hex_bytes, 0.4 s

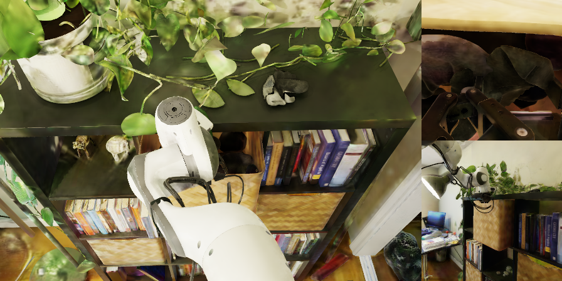R -76 850 546, -2 97 24, -100 -1 -4, 73. Camera 1076, 0 80 60, 100 0 0

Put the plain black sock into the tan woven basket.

8047FC8027EE806800A04
